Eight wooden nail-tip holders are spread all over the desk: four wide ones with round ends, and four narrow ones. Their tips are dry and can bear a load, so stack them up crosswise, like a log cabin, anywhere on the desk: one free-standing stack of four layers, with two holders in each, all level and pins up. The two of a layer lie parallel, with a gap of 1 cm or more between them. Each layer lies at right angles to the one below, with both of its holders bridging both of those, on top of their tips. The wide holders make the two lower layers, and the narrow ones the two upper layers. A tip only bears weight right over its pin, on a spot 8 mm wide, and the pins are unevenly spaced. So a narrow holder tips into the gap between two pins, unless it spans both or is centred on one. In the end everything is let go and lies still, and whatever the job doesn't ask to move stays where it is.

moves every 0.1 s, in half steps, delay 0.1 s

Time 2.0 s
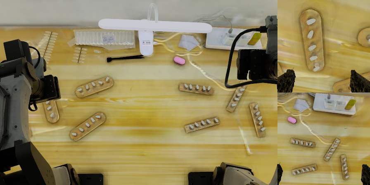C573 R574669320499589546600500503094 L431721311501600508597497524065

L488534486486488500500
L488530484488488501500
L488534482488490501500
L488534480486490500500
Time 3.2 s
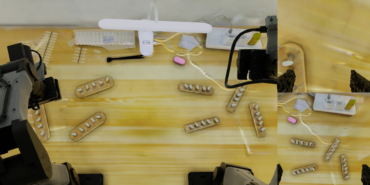C573 R574669320499589546600500503094 L429731312502600503595497530065

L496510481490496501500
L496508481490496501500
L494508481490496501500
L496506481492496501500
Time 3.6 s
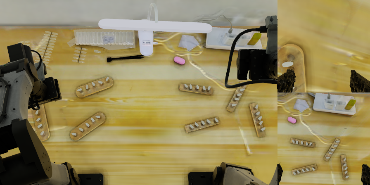C573 R574669320499589546600500503094 L429731312502600503595497530065

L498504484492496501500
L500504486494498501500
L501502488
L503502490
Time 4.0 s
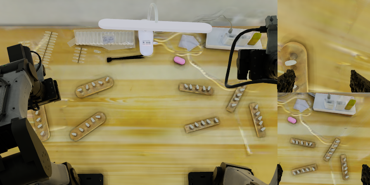C573 R574669320499589546600500503094 L428732311501600501595499532065

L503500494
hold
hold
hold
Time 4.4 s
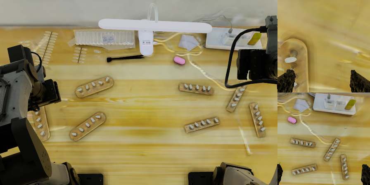C573 R574669320499589546600500503094 L428732309501600499595499532065

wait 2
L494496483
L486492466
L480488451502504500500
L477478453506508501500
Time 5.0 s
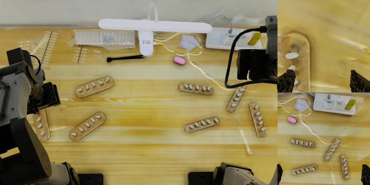C573 R574669320499589546600500503094 L427733306502600497594499534065

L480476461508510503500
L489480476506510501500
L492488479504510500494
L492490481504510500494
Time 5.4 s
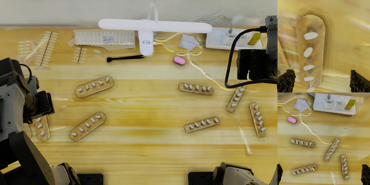C573 R574669320499589546600500503094 L424732299502600497594499533064

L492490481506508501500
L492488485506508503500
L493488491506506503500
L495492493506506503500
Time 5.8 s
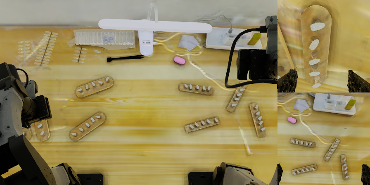C573 R574669320499589546600500503094 L423732296502600497595499532060

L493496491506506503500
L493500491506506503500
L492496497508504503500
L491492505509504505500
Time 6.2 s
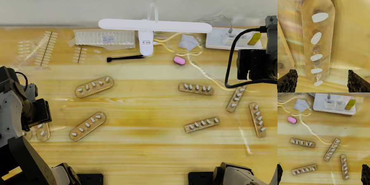C573 R574669320499589546600500503094 L423733293503600495595498531060

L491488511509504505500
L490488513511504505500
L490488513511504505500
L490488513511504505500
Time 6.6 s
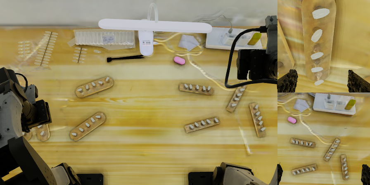C573 R574669320499589546600500503094 L423733293503600495595498531060

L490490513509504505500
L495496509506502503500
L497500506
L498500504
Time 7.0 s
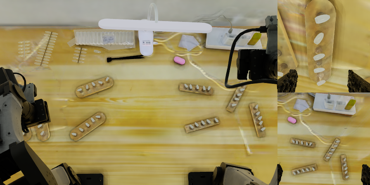C573 R574669320499589546600500503094 L422732294501600499596499529060

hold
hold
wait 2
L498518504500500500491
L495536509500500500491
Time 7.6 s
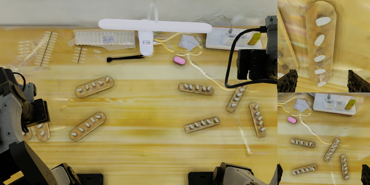C573 R574669320499589546600500503094 L422732295501600500596499529058

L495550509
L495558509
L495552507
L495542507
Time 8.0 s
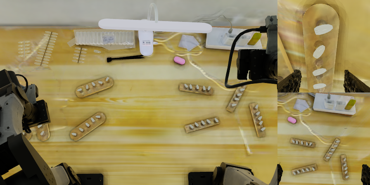C573 R574669320499589546600500503094 L422738295501600500596499529051

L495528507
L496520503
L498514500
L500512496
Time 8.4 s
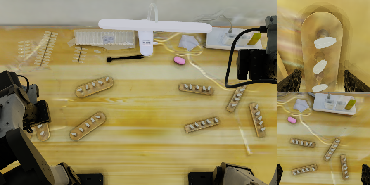C573 R574669320499589546600500503094 L421741297500600502596500529051

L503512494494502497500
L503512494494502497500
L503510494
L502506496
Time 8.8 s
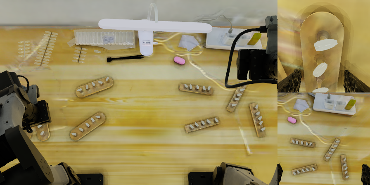C573 R574669320499589546600500503094 L421742296501600500596499529051

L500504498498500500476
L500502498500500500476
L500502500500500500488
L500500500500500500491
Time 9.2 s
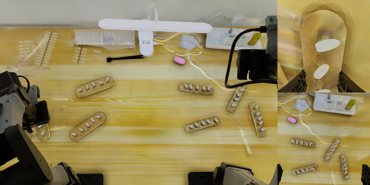C573 R574669320499589546600500503094 L421742296501600500596499529037

L500500500500500500491
L500500500500500500491
L504478500
L508456501
L534442502500498500490
L558428507500494500490
L571426514504492500490
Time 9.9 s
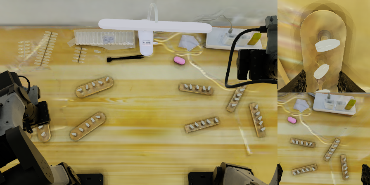C573 R574669320499589546600500503094 L423740295502600498596499528037

L579440513502486500490
L586454508502480500490
L592462509500476500490
L570468506502476500490
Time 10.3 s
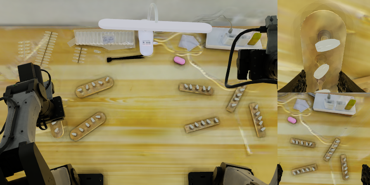C573 R574669320499589546600500503094 L436735297501600498596500528037

L568472506502472500490
L573474509504472500490
L589474513504474500490
L569474510506476499490
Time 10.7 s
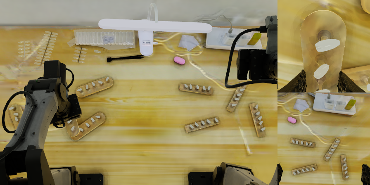C573 R574669320499589546600500503094 L448734298500600497594501535037

L567474512506472499490
L575474515506472499490
L592474519506474499490
L574478519504478498490
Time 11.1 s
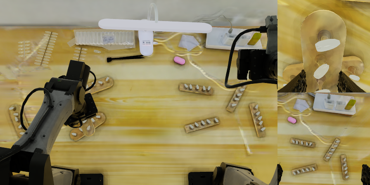C573 R574669320499589546600500503094 L459733298500600498591501541037

L571482516502474498490
L576482517502474498490
L594482519504474498490
L576482517504478497490
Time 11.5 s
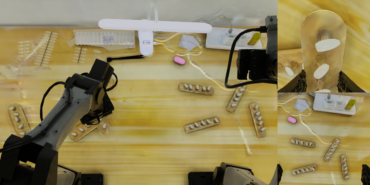C573 R574669320499589546600500503094 L471733300499600497588502547037

L576482517504476497490
L582482520504474497490
L600482520504476497490
L579482515504480497490
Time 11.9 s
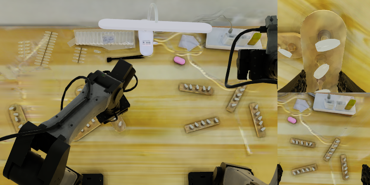C573 R574669320499589546600500503094 L482734301499600497584503554037

L577484513504476497490
L583484516504474497490
L589486515502476496490
L587490512502476496490
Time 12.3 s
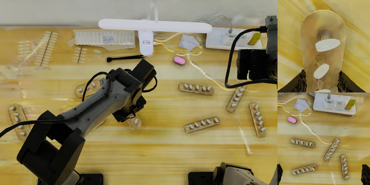C573 R574669320499589546600500503094 L494734303499600498580502560037

L573492509502474498490
L568492508502476498490
L550488506502480498490
L542490505502484498490
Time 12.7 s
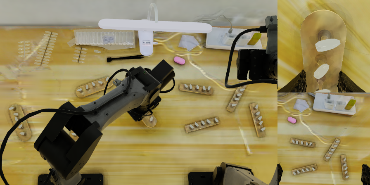C573 R574669320499589546600500503094 L504735304499600498574502567037

L536492504500488498490
L538496503500490498490
L536496502500492498490
L532492502502492496490
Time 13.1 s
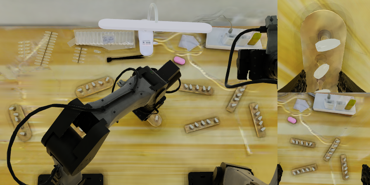C573 R574669320499589546600500503094 L507737305498600498571503570037

L532492504502494496490
L530496504502496496490
L530500504
L528500503
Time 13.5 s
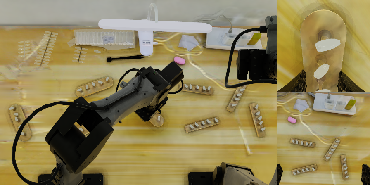C573 R574669320499589546600500503094 L509738305498600497570503572037

L526494503503498494490
L524490503503498494490
L522488503
L520488500
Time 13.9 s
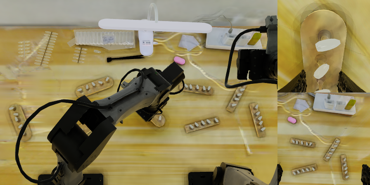C573 R574669320499589546600500503094 L510739305498600498570503572037

L518488498
L516488500
L512492499
L504494497
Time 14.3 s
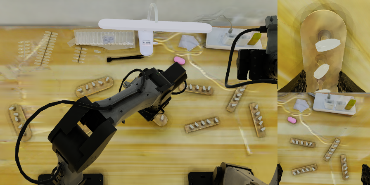C573 R574669320499589546600500503094 L512738306500600499569501572037

L500498496
L499500494
L499500494
L498500496
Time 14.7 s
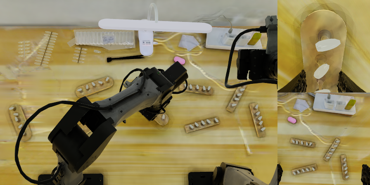C573 R574669320499589546600500503094 L513738306501600500569500573037

L497500496
L496500498
hold
hold
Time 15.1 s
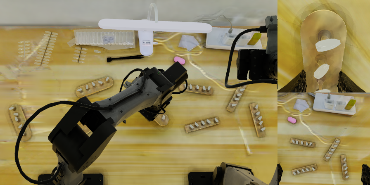C573 R574669320499589546600500503094 L512738305500600499569501572037

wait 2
L500508498
L502518498
L502524496
L502530496
L502530498
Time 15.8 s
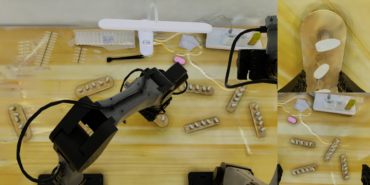C573 R574669320499589546600500503094 L512739305500600498569502572037

L500530498
L500524498
L500520498
L500516498
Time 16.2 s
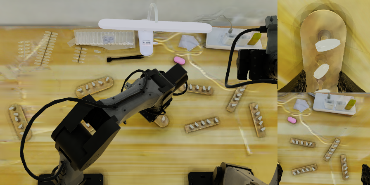C573 R574669320499589546600500503094 L513741305500600498569502572037

L498516496
L498516496
L498516496
L498512498
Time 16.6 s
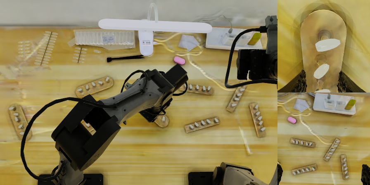C573 R574669320499589546600500503094 L513742305500600498569501572037

L500508500
L500506500502500500518
L500506500502500500518
L500502500502500500513
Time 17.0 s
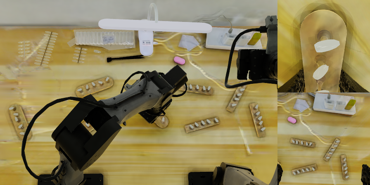C573 R574669320499589546600500503094 L513742305500600498569501572041

hold
L502502502
L502502504
L502480504
L502458502
L483432504
L466408502
L439406501
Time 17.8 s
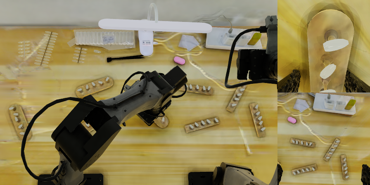C573 R574669320499589546600500503094 L511741303499600497569503573054

L420416498504504497500
L398440496
L413464488497506506500
L417472486498510504500
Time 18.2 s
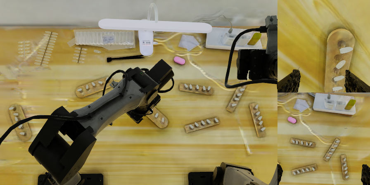C573 R574669320499589546600500503094 L502732304501600500568499573054

L415474486500514502500
L399474486500514502500
L424470493502512500500
L426472493502514500506
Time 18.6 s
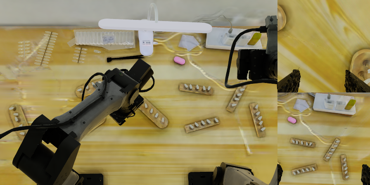C573 R574669320499589546600500503094 L489732302500600498570501572054

L419476488502516500506
L401478486500514500500
L425476489502514500500
L427478487502516500500
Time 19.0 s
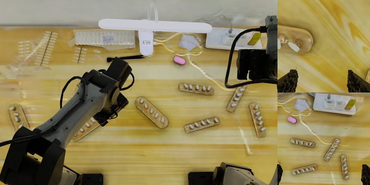C573 R574669320499589546600500503094 L478731301500600498572501570059

L421480485500518500500
L403480482500516500500
L427478487502514500500
L430480482500518500506
